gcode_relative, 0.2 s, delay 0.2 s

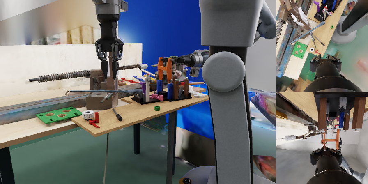R 308 -86 202, 58 81 7, -82 58 0, 7. L 325 348 185, 0 0 -100, -100 0 0, 31. Camera -71 926 307, 44 -86 -25, -89 -45 0

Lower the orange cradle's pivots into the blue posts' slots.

T1 G91 G1 X-0.1 Y0.2 Z-7.2 A0.0 B0.1 C0.2 S0.0
T2 G91 G1 X0.0 Y0.0 Z0.0 A0.0 B0.0 C0.0 S31.5
